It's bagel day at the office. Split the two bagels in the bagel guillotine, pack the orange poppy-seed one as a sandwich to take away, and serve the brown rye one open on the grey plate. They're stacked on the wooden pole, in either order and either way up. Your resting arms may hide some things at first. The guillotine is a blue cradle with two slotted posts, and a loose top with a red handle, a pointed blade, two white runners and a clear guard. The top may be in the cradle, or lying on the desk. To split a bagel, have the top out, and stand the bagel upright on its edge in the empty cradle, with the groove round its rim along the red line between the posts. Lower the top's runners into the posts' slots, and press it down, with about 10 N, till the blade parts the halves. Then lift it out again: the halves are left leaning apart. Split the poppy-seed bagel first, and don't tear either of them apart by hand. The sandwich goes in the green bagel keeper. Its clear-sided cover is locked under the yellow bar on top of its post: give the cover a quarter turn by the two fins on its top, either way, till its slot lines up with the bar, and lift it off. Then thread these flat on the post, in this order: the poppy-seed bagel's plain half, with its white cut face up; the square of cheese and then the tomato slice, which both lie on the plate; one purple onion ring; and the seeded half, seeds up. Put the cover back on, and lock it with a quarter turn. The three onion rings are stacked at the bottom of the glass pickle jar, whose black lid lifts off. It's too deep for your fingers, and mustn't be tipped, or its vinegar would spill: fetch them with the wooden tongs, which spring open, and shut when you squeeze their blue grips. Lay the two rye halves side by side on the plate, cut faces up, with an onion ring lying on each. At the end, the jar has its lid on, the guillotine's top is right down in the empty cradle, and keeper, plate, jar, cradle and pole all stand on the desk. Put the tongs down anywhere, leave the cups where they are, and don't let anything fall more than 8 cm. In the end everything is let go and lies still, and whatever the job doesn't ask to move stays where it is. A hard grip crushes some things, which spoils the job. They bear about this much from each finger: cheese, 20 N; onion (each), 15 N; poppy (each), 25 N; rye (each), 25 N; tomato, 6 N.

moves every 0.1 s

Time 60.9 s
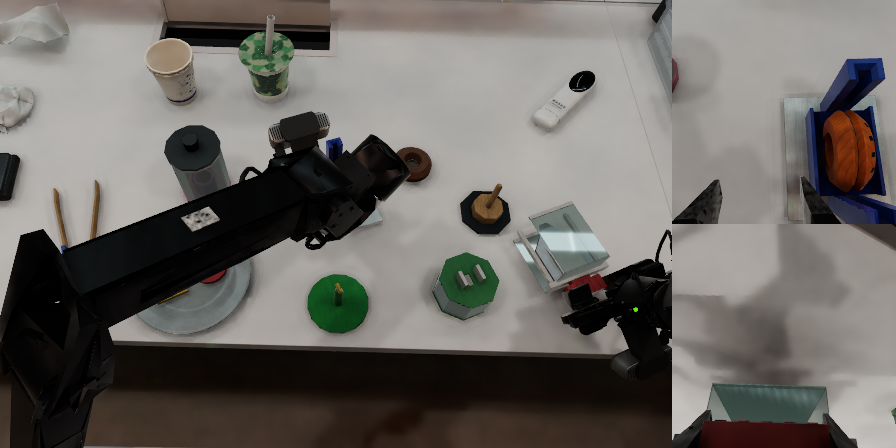C562 R591678320482588544408500462054 L493663350479576562595500532040

R498464502502493494490
R497463504502489490490
R496465505502486487490
R495467507501485485490
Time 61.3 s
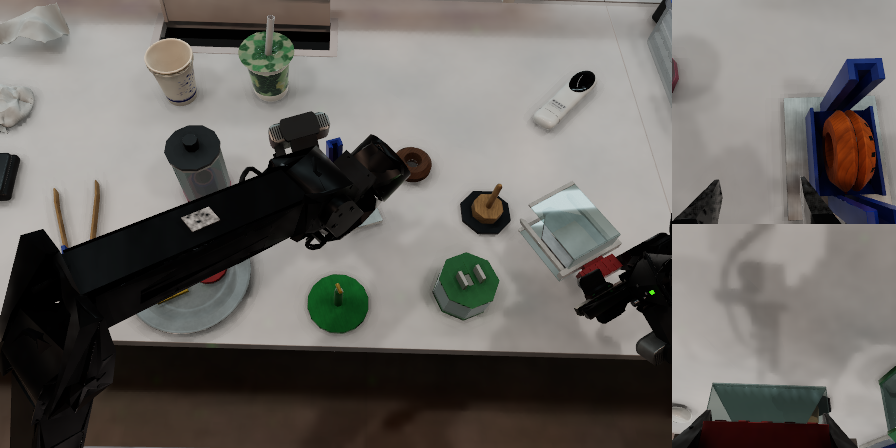C562 R590665321489590543414513450054 L493663350479576562595500532040

R495467510501485485490
R494469514502485485490
R494470516502485485490
R493473519501485484490
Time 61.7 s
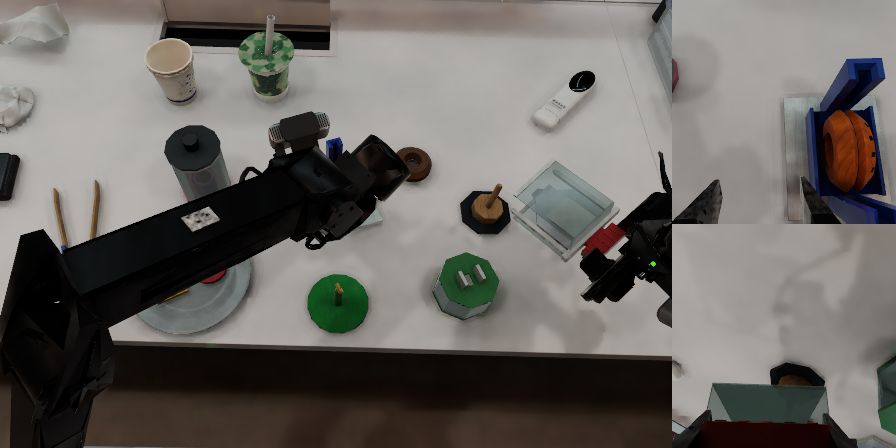C562 R588654326497590543429529435054 L493663350479576562595500532040

R492474521501485484490
R492476523501485484490
R492477524501485484490
R492479526501486483490
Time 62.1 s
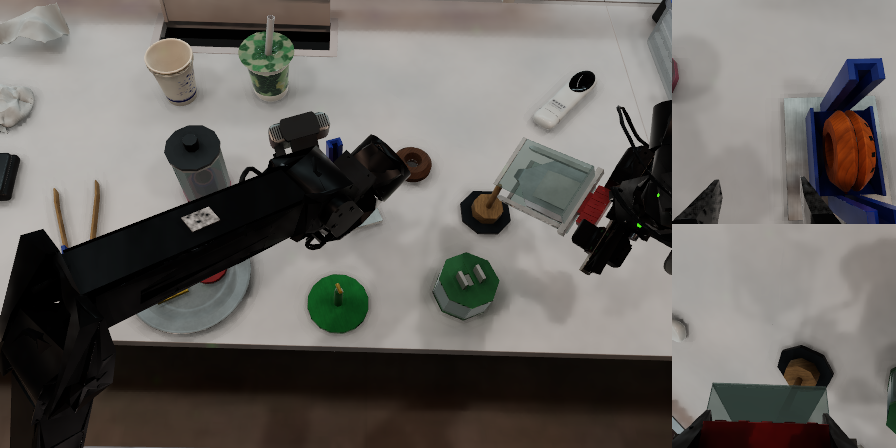C562 R584647335507590543450540423054 L493663350479576562595500532040

R492480527501486483490
R492481528501486483490
R492482529501486483490
R491484530501486483490
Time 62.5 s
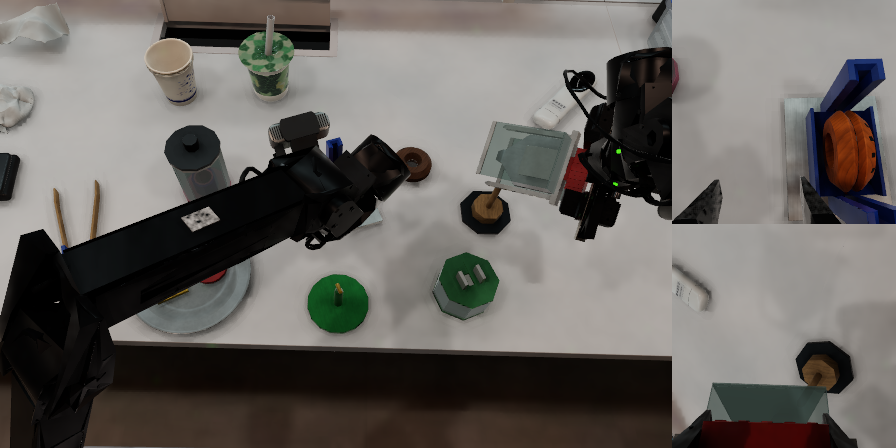C562 R580642346516588545474547416054 L493663350479576562595500532040

R491485531501487483490
R491486531501487482490
R492486532501487482490
R492487532501487481490
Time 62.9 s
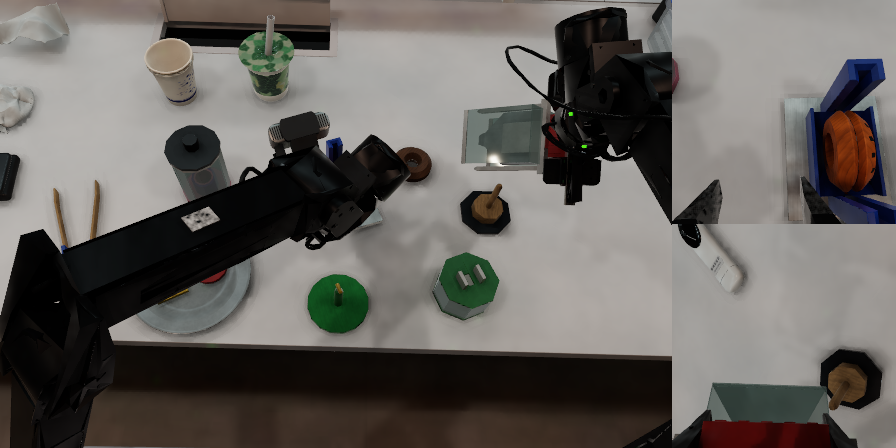C562 R575639356523585547497549413054 L493663350479576562595500532040

R492488532501488481490
R491489533501488481490
R492490534501488481490
R492492534501488481490
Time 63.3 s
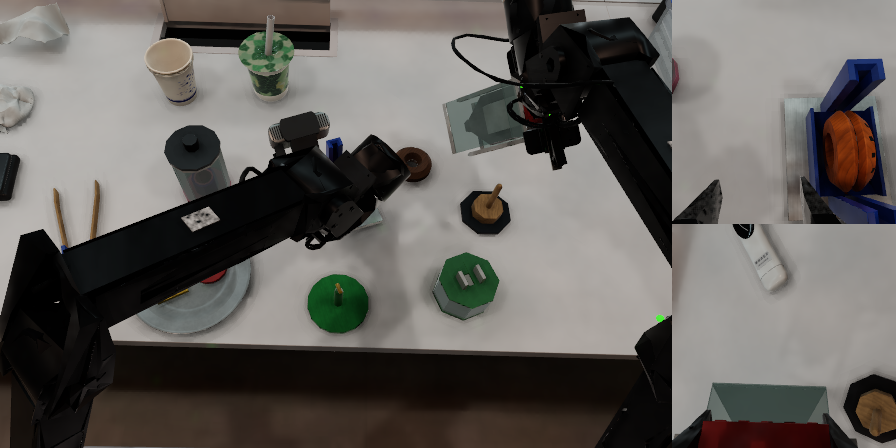C562 R569638370533579551525545414054 L493663350479576562595500532040

R492492534501488480490
R491492535502489480490
R491493536502489480490
R492495536502490480490
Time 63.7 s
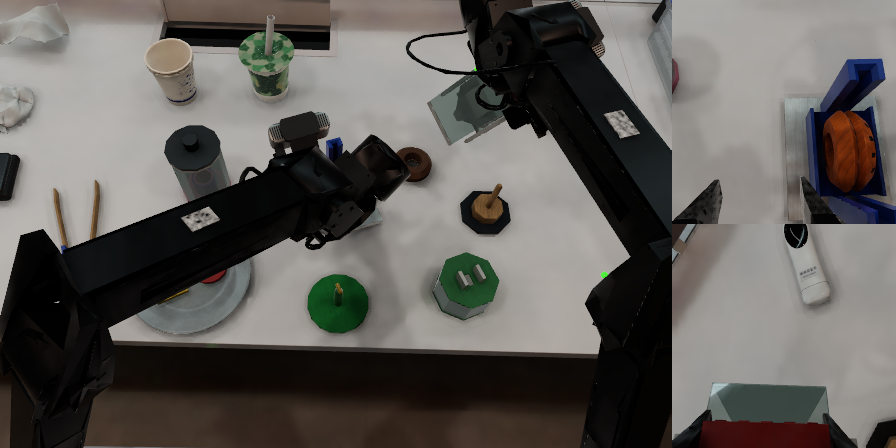C562 R564640382540572556549535420054 L493663350479576562595500532040

R492497536501490479490
R492499535501491479490
R492501534501491479490
R494504530502492480490
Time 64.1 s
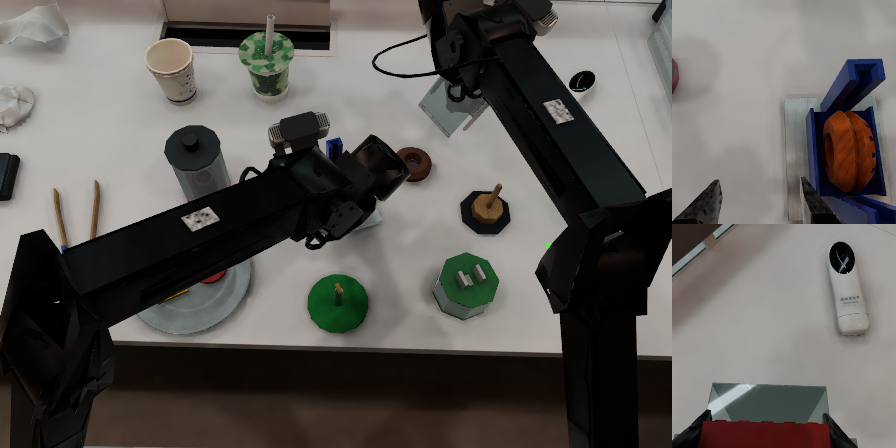C562 R559645395547564561566520428054 L493663350479576562595500532040

R496504524502494482490
R498501520503495485490
R501493513504498491490
R503492509505499492490
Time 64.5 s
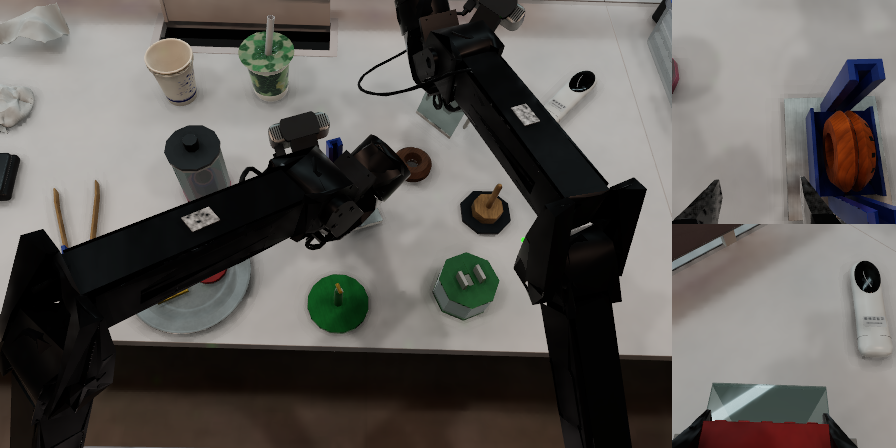C562 R556651400550558564575509434054 L493663350479576562595500532040

R504495506504500492490
R503498505503500492490
R503496505504500493490
R503496504504500493490
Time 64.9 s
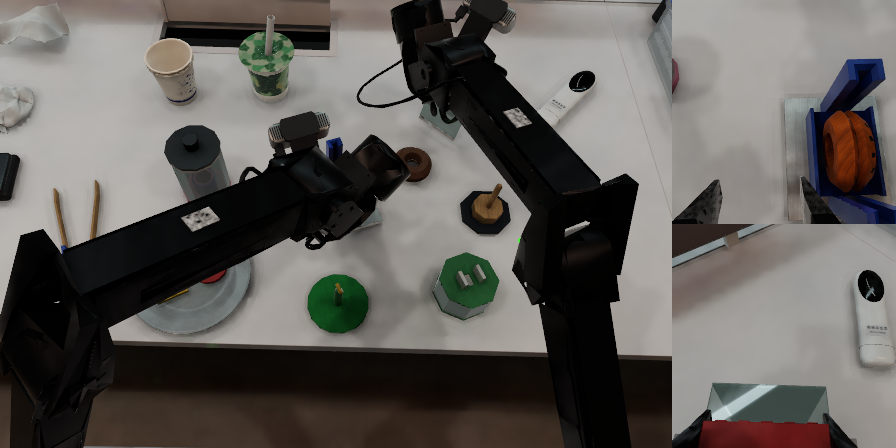C562 R556653402552555566577504436054 L493663350479576562595500532040

R503495504504501494490
R504493505504501494490
R503494505504501494490
R504493503504501495490
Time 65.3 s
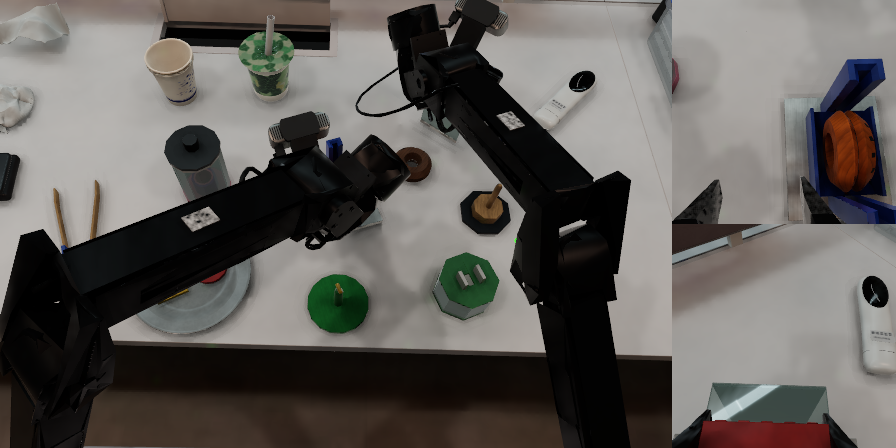C562 R556656403553553567579500438054 L493663350479576562595500532040

R504491502504502497490
R504488501504503498490
R504486501504503498490
R504486501504503498490
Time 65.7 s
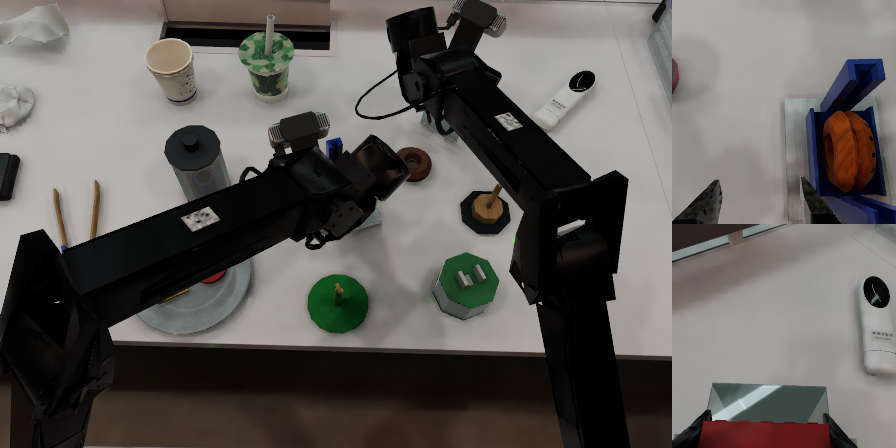C562 R556657403553552567579499439054 L493663350479576562595500532040

R504488501504503498490
R503490501503502499490
R502493501
R501495501
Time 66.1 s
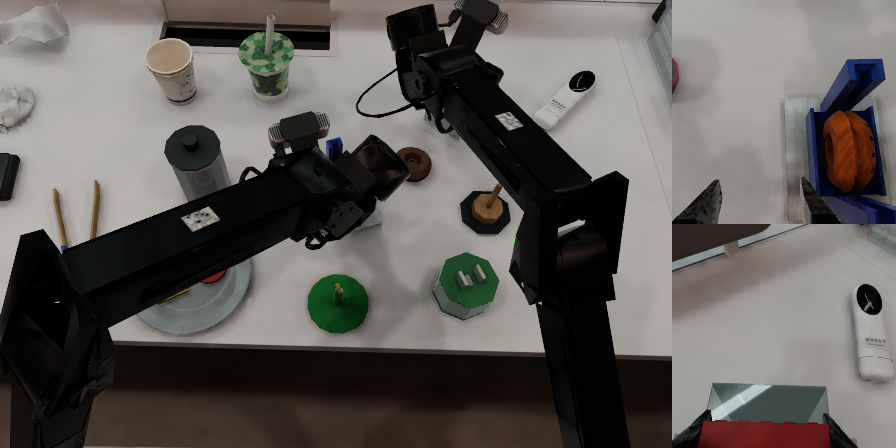C562 R557655403555550567578499437054 L493663350479576562595500532040

R500496500
R500496500
R500497500
R500497500
R500498500
R500498500
hold
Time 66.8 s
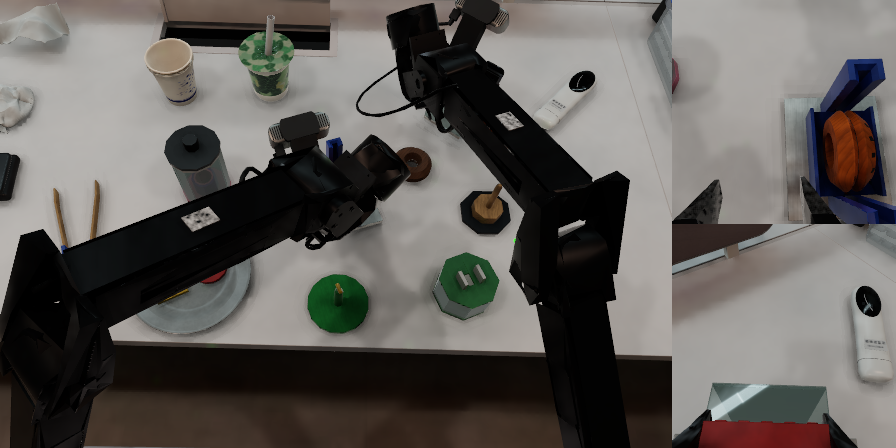C562 R557654403555550567578499437054 L493663350479576562595500532040

hold
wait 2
R500504500500500499490
R500507500
R500510500
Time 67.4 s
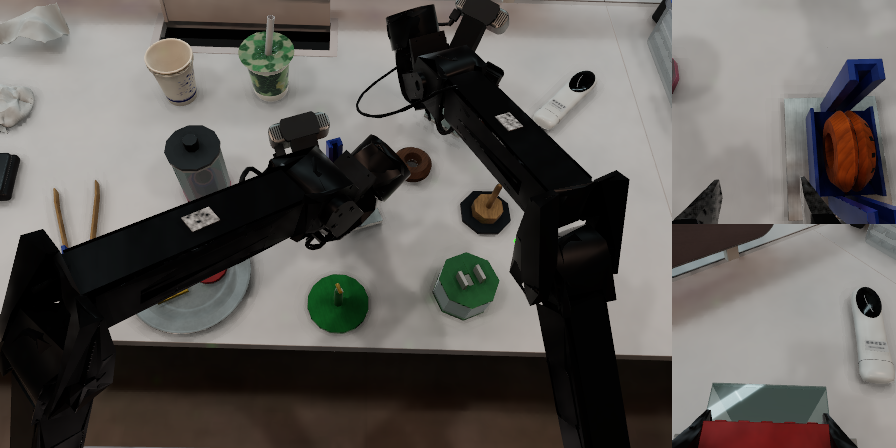C562 R557654403555549568577500437054 L493663350479576562595500532040

R499511499
R499512499
R499513499
R500510500
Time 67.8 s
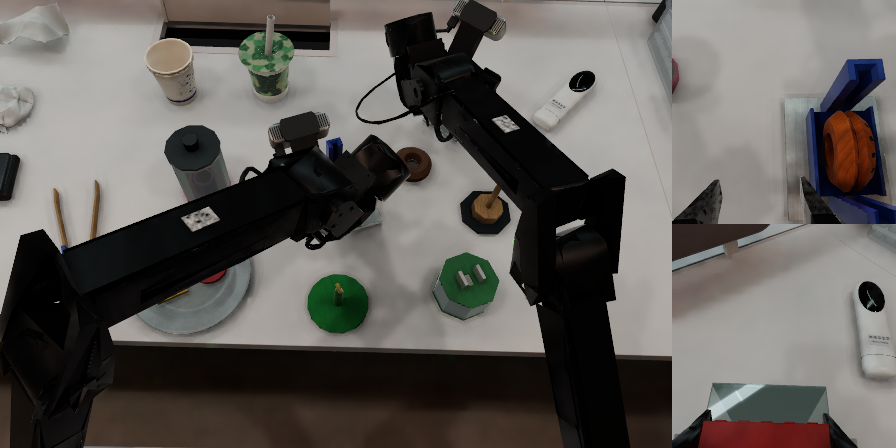C562 R557657403555549568577500437054 L493663350479576562595500532040

R500508500
R500507499
R500508499
R501507499
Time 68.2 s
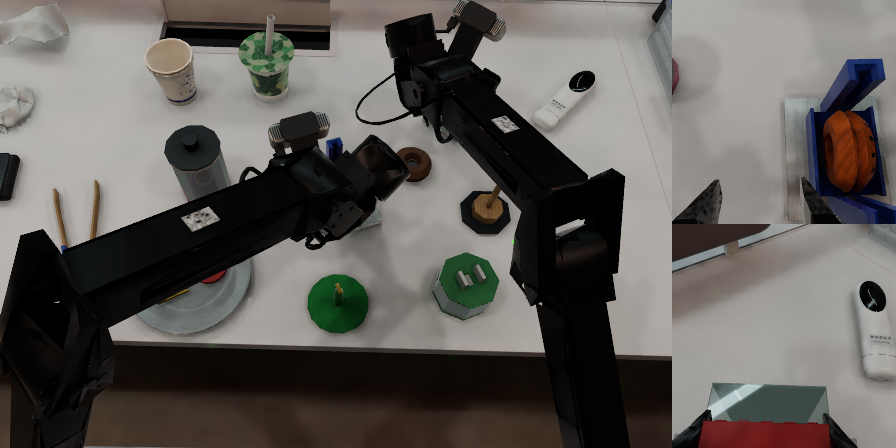C562 R556657403555548568577501437054 L493663350479576562595500532040

R500506499
R500506499
R500505500
R500504500
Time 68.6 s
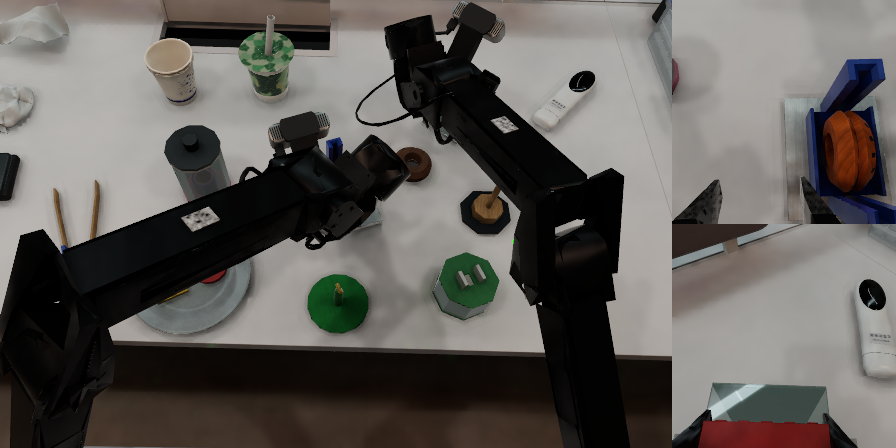C562 R557658403555549568577500437054 L493663350479576562595500532040

R500503500
hold
hold
R500501500500500499535
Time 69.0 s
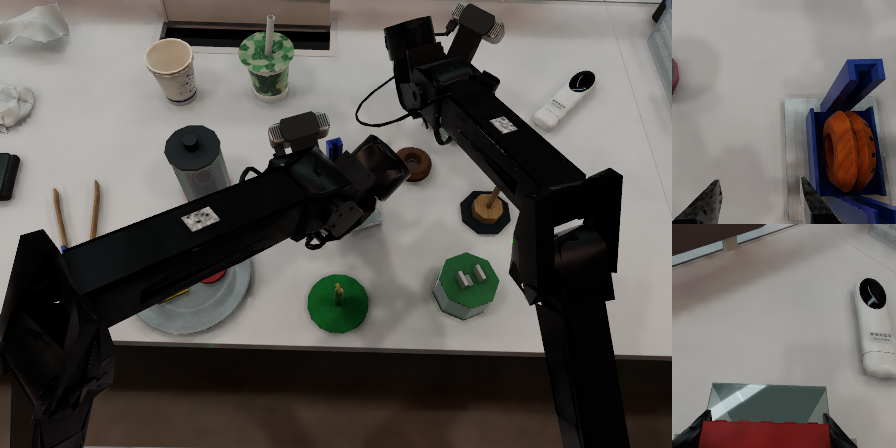C562 R557659403556549567577499437054 L493663350479576562595500532040

R500500500500500499535
R499502500499499500526
R498504499498499501507
R498504499
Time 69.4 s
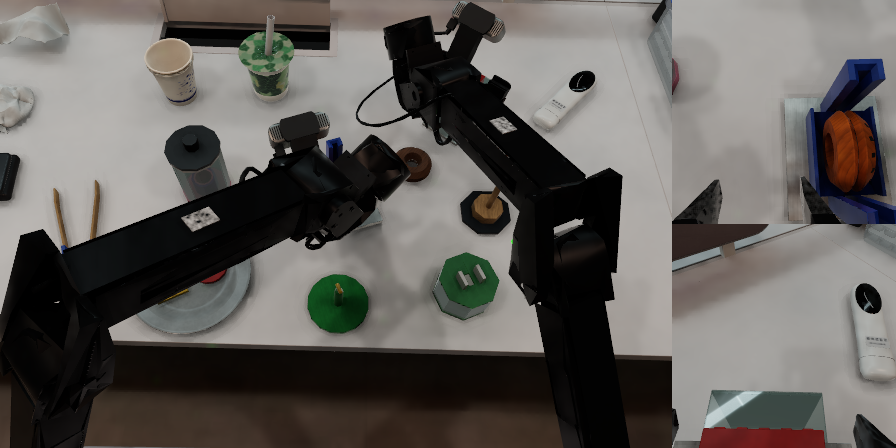C562 R557658403557547567577499436087 L493663350479576562595500532040

R498503500
R499503500
R495499494
R490495489
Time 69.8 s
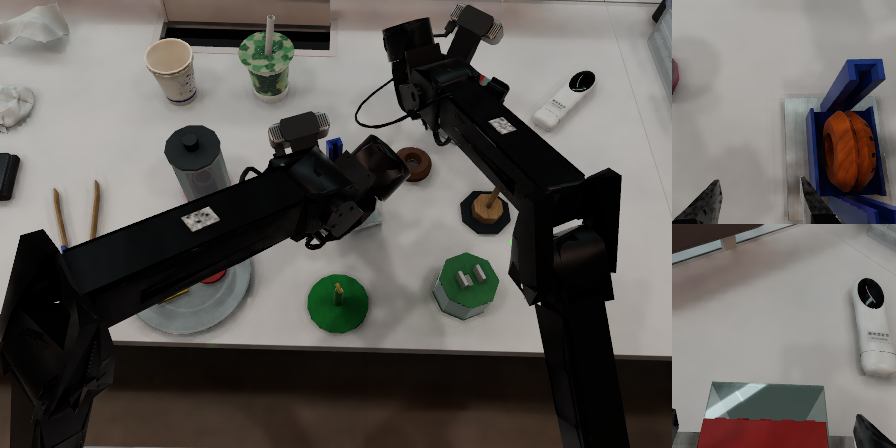C562 R556659402556549567577498437087 L493663350479576562595500532040

R488489486500495500500
R489483486501491500500
R494484492501485500500
R500488497500481500500
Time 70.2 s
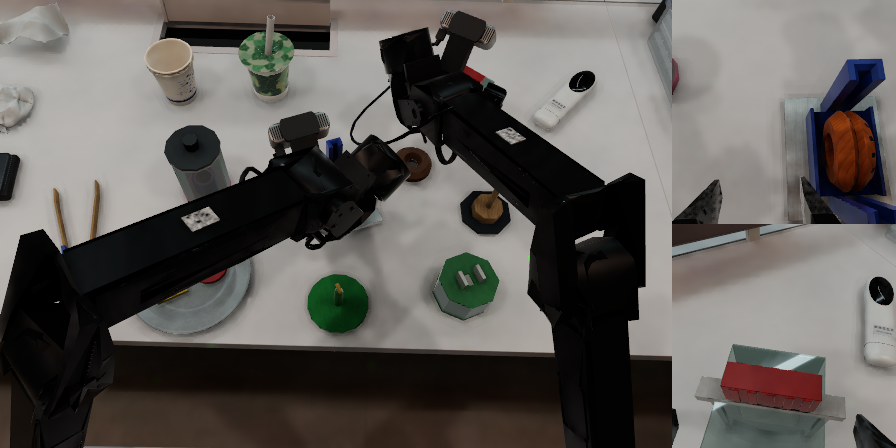C562 R552656397546550573585497448087 L493663350479576562595500532040

R503490501500479500500
R504490502500479500500
R502490502500478499500
R501491501500478499500
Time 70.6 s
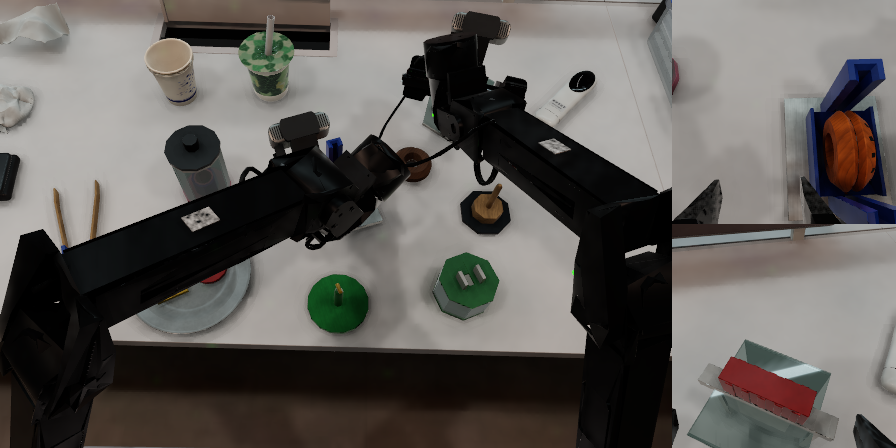C562 R554655396526553581596496472087 L493663350479576562595500532040

R502492501500478499500
R503491501500478499500
R503492501500477499500
R502492501500477499500
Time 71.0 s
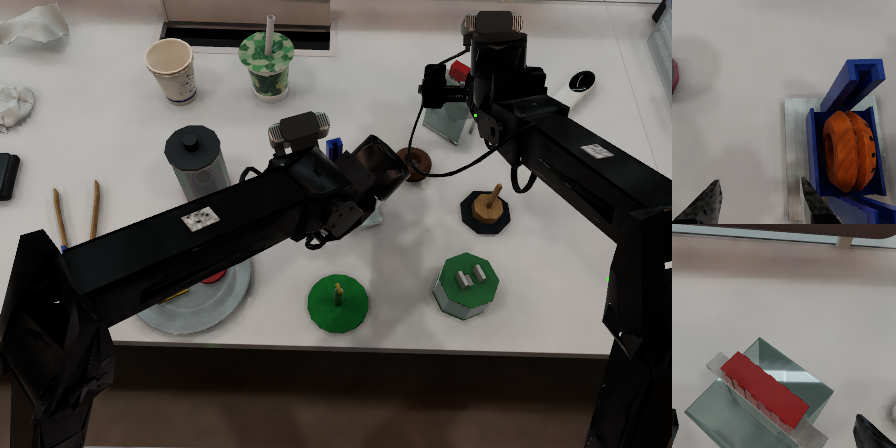C562 R556654396504555583600496498087 L493663350479576562595500532040

R502493500499477499500
R502493500499477499500
R502494499499477499500
R502493499499478500500
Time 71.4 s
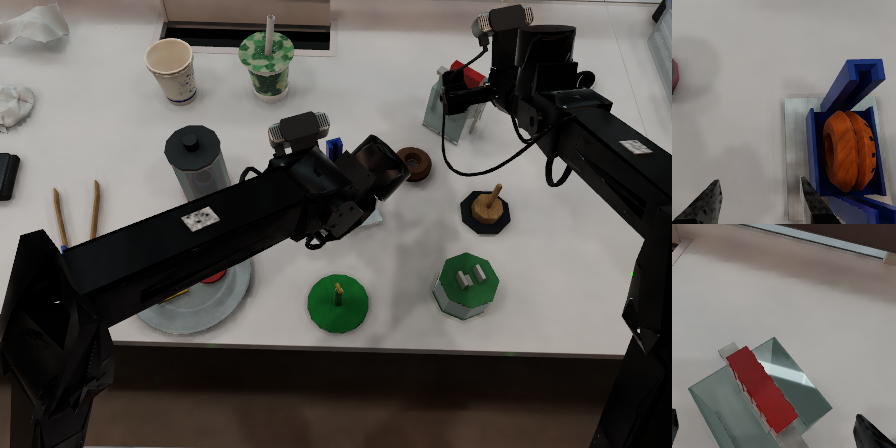C562 R558653396482557580597496525087 L493663350479576562595500532040

R501494498499477500500
R502497498498477499500
R502501497497477499500
R502502497497477499500
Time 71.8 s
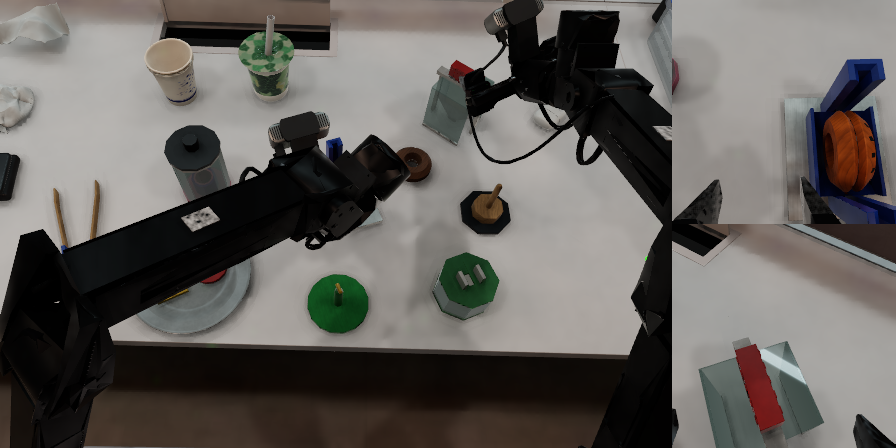C562 R559651397464558573588497546087 L493663350479576562595500532040

R502501497498477499500
R502502497498477499500
R500503497497477500500
R498505497497477500500
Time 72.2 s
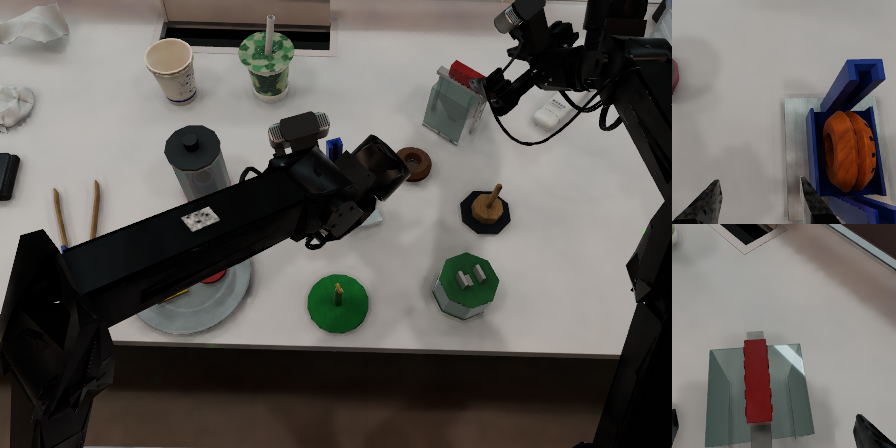C562 R561651398445561558571497571087 L493663350479576562595500532040

R496505496497484501500
R496503494498492501500
R497500496499497501500
R497497498
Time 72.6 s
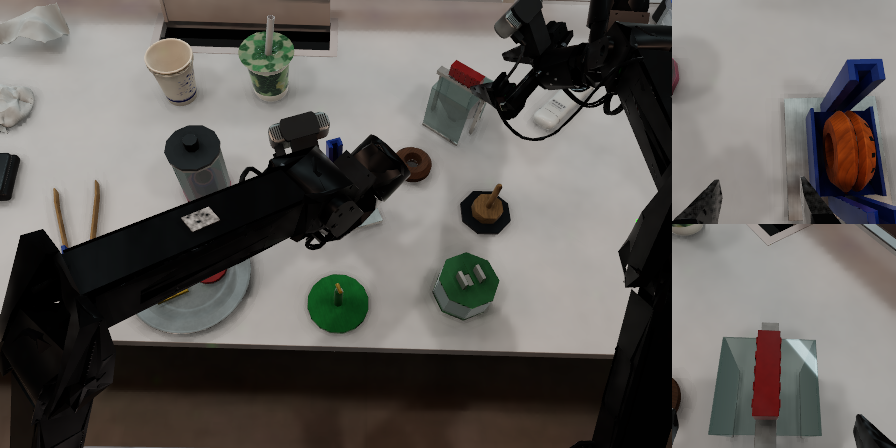C562 R561653397441562551564499577087 L493663350479576562595500532040

R497497499
R497498499
R498498499
hold
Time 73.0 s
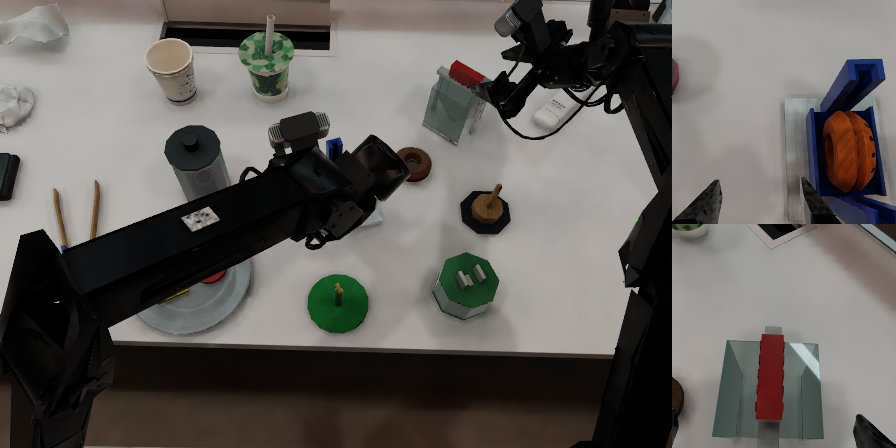C562 R560652397440562550564499577087 L493663350479576562595500532040

hold
hold
hold
R500500500500500500460
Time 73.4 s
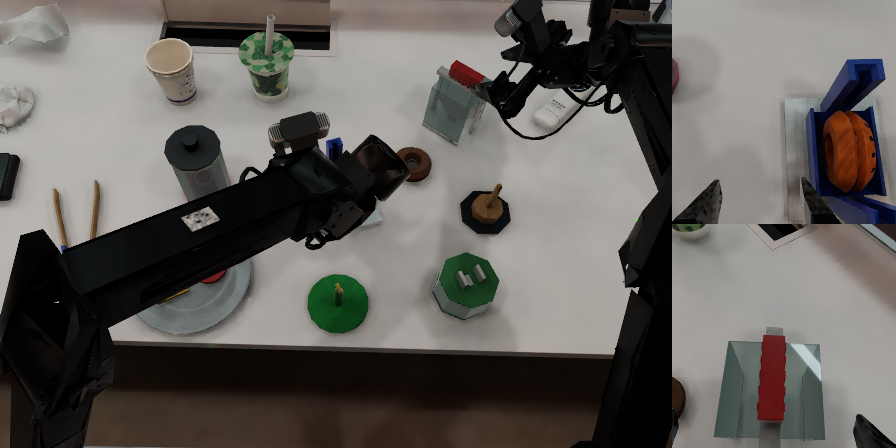C562 R560652397439562550563499577087 L493663350479576562595500532040

R500501500500500500460
R497504503500500500466
R494507505501499501485
R491510509501500501495
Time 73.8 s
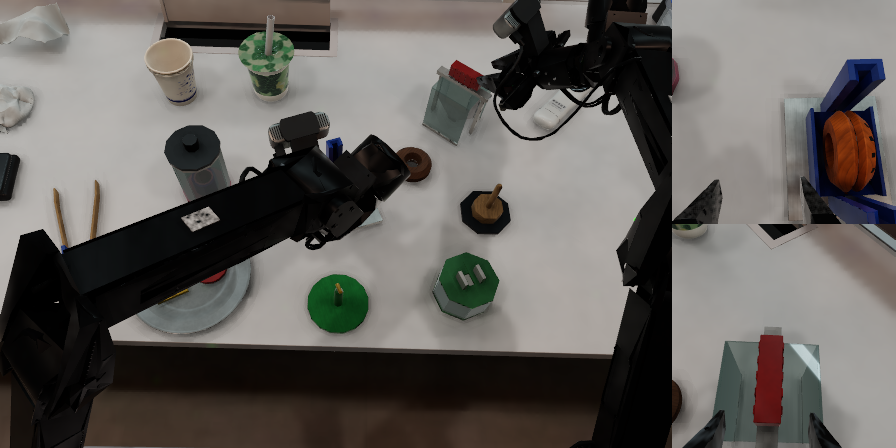C562 R560653398439561550563499578041 L493663350479576562595500532040

R489510510
R489510509
R495505507
R498504507
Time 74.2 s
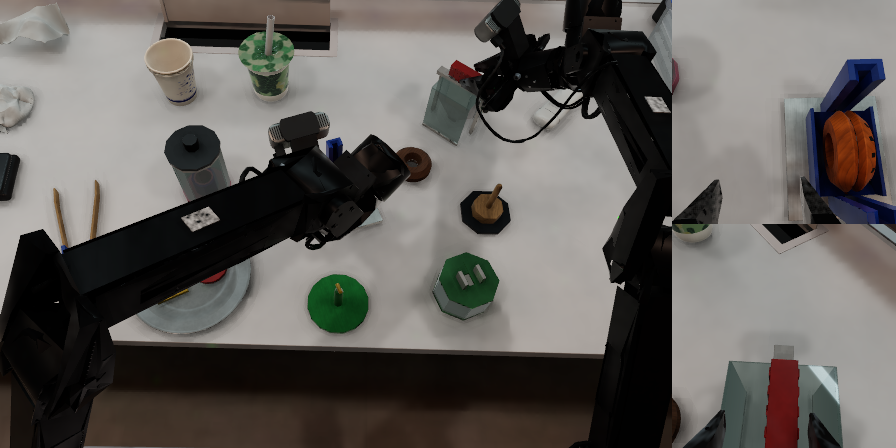C562 R554657399437561549562500579041 L493663350479576562595500532040

R500504507
R498506507
R497506506
R496505507
